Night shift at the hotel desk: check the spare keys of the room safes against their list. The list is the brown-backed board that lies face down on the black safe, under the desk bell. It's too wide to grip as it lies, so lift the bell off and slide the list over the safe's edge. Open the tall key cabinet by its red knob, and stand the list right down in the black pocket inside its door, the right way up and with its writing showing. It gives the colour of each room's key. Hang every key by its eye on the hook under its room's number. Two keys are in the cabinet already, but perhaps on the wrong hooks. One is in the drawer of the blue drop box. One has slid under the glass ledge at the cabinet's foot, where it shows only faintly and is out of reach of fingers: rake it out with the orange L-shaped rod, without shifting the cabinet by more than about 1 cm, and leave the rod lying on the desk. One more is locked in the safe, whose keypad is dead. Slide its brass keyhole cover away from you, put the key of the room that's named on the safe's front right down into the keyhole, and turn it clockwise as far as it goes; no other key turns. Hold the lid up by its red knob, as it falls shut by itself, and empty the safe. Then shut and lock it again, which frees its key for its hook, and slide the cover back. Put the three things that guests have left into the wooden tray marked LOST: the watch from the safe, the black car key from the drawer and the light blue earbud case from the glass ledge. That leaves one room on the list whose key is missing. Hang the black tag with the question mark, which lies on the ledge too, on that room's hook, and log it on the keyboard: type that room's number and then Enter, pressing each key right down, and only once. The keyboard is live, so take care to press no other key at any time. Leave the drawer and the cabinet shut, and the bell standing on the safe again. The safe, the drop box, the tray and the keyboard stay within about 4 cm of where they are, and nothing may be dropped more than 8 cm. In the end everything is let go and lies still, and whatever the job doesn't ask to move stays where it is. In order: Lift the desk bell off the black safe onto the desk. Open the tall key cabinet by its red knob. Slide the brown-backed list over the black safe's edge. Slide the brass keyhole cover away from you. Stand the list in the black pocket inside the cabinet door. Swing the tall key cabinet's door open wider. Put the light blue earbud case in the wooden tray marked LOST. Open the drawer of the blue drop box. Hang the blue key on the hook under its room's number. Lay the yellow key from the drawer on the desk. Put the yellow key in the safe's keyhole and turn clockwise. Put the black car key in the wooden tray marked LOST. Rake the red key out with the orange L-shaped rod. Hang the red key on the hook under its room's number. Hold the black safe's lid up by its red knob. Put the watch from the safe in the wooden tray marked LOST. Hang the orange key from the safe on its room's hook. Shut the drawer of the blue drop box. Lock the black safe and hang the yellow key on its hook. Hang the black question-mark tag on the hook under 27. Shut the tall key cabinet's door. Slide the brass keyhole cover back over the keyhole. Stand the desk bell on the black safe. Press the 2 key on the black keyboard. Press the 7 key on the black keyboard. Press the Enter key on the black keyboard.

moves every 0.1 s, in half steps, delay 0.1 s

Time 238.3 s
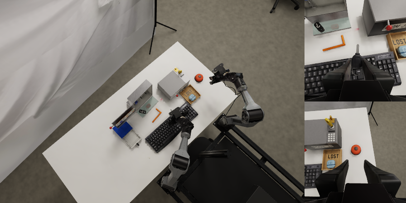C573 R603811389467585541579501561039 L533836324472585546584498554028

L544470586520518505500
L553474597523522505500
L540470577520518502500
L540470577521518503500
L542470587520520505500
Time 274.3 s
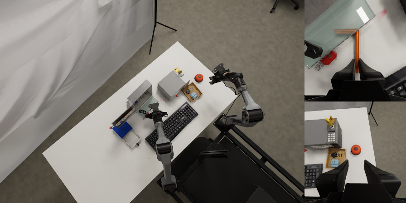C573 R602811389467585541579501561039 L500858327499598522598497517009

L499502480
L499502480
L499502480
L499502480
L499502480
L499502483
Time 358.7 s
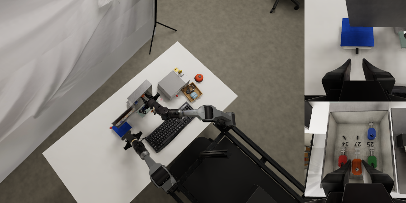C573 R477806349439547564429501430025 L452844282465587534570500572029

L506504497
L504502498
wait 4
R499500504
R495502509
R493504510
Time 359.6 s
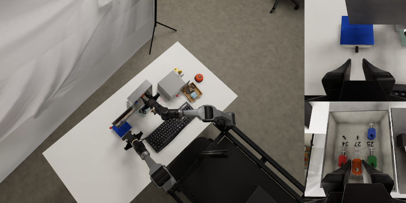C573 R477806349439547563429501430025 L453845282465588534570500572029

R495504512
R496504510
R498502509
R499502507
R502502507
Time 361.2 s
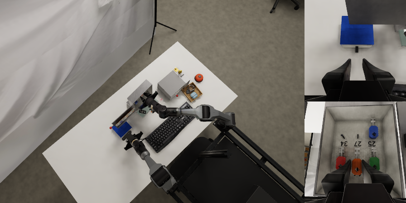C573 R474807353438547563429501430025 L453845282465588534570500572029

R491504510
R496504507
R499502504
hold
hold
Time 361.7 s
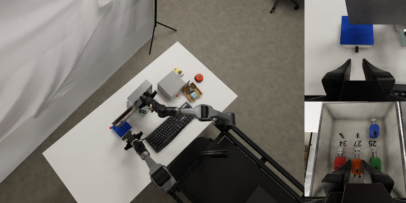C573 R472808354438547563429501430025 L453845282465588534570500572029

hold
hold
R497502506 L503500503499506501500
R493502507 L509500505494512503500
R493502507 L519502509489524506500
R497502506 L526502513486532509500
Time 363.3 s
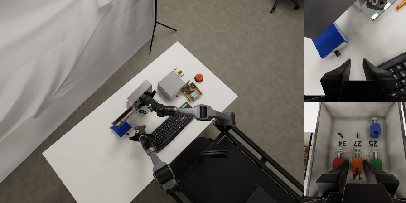C573 R472809355439547564428501430036 L468845288472591531596525515032

R551490465493500502500 L519496520484544515500
R566482460483500506500 L518498519482544516500
R551480468485498508500 L511500515486532512500
R554484479475500510506 L509502517486532512500
R565490488467502510506 L509502519485534513500
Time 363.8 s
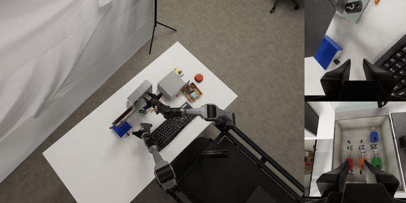C573 R484807350440552561426494433038 L473844292473591530593533484032

R552494493471502508500 L508502515488528510500
R554496500467506513500 L508500518486532512505
R559498500461510516500 L508500521485536513505
R567500504456514519500 L508498527482542516500
R564500507453516522500 L510498528481544518500
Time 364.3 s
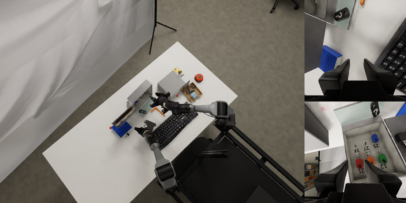C573 R498807351440561552423474442041 L476844296472592528583538459036

R559500510454518523500 L508498529481544518500
R556502510456518525500 L507498531481544518500
R553502510457520526500 L504498534480544519500
R550502510457522526500 L503498535480544519500
R546500512459524527500 L500496538478542521506
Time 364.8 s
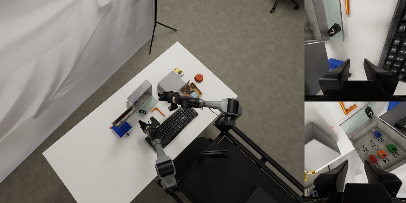C573 R510808355439566544421451463041 L478843302470592526564539434036

R545500513459524527500 L499496540478542521505
R542500516460526529500 L498496541478542521500
R539500517462526530500 L498496541478542521500
R538500515463528531500 L496496543477542522500
R536498517465528530500 L495496544477542522500
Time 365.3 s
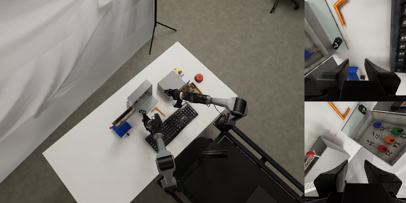C573 R520809359436566539426433493041 L479842310466591524537536414041

R533498520465530530500 L494496546476540521500
R532498521466530531500 L492496547474540522500
R532498521468532533500 L491496549474540522500
R531498523468532533500 L491496549474538525500
R529496524469532534500 L491496549474538525500
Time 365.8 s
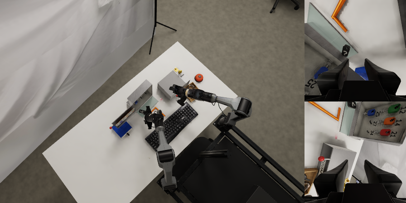C573 R528811364433564538441423524041 L479840321460589521506525404041

R527496524469534534500 L492496547473538524500
R527496524472534534500 L492496544473536524500
R527498527472534534500 L491496540473534524500
R525498529473536532500 L492498530478526518500
R526498531475536534500 L492500520482520514500
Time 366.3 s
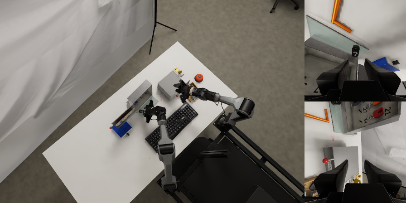C573 R535813369431559542465422552041 L478840331452586518479509403041

R526496531475538534500 L493502510489510509500
R527498533475538534500 L494502503492506506500
R524498533478540534500 L494502500496502504500
R523498534478540534500 L494502500
R524498536480540533500 L494502500
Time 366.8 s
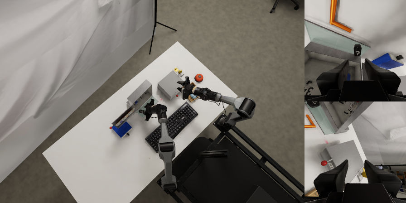C573 R540814375432554550496429571041 L478840333450585517473503404041

R524502538480540533500 L494502500
R523506537480540531500 L494500500
R523510537480542531500
R523512537480542531500
R522512539482544532500
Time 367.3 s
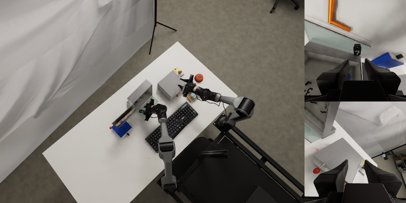C573 R544815381436548560529442576041 L477840333449584516473502404041

R520512537483544531500
R519512536484544529500
R517512535486544530500
R514512535486544530500
R512506535489544530500
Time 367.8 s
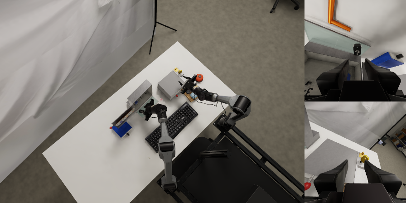C573 R548818388447545572560460569041 L477840333449584516473502404041

R509504535490544532500
R506502535493544531500
R506502532494544530500
R504498522497532521500
R504498520498530520500
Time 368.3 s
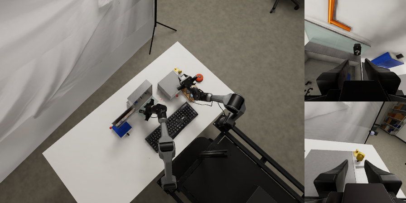C573 R548821394461542582584479550041 L477840333449584516473502404041

R501500520498530520500
R501500517499528518500
R501500517499530518500
R501500517500532521500
R501500514501528517500
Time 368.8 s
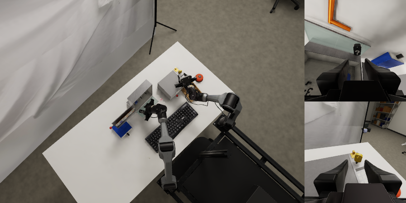C573 R548822397472540587594491534041 L477840333449584516473502404041

R502500513501524514500
R502498510501520511500
R502498507502514507500
R503496503502508504500
R504496501503506503500
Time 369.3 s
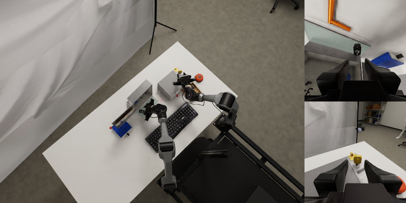C573 R547823399480539590598499522041 L477840333449584516473502404041

R503496500
R503496500
hold
hold
hold
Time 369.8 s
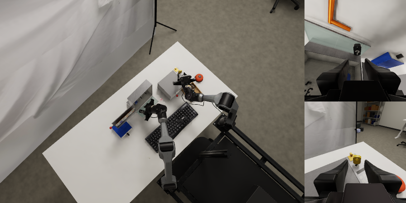C573 R548822399482538591598500520041 L477840333449584516473502404041

hold
hold
R499512513499502499500 L500514500
R497524524499506499500 L497526500
R496530534500508497500 L494540500499498499500
R500530538500508497500 L493548499
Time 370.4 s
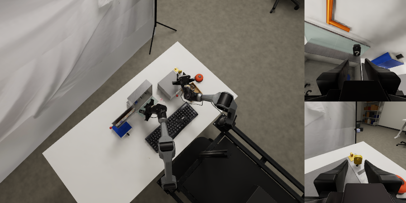C573 R546824401483538591598499519041 L477841332448584515473500404041

R502524537500508500500 L494546500
R503514530 L493538502
R503508524 L494532503503498500500
R501504520 L496528504
R501502517 L497522503
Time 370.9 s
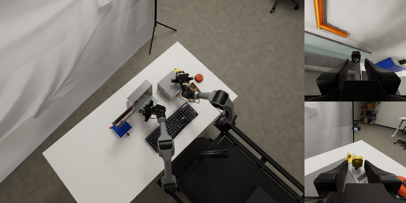C573 R547829406487538591599500514041 L476849332448585513474499404041

R499500513 L497522503
R498500509 L496522502
R497500506 L499518501
R497500506 L499514501
R497500506 L499512501
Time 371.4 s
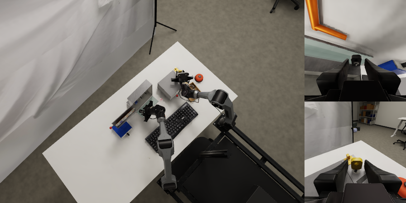C573 R547829408488538592599500513041 L475852332448584513474499403041

R497500506 L500510503
R497500503 L501510501
L501508501
R499502501 L501508501
R500502500500500500492 L501508501
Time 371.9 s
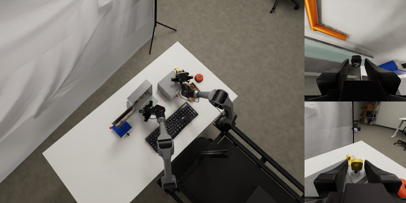C573 R546829409487538592599499514041 L475852332448584513474499403041

R500500500500500500492 L501508501
R500500500500500500486 L501508499501500499492
R500500500500500500490 L501508499499500499492
R500500500500500500495 L501506496499500499485
L501506496499500499485
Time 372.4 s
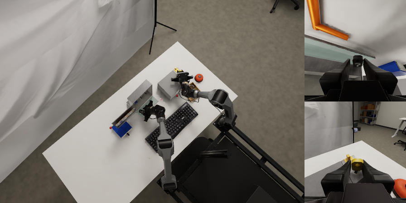C573 R546829409487538592599499514026 L475852333448584515474501404029

L501506496499500499485
L500506494497498500485
L500506494497498500492
L501506496499498499492
L501504499499500499492
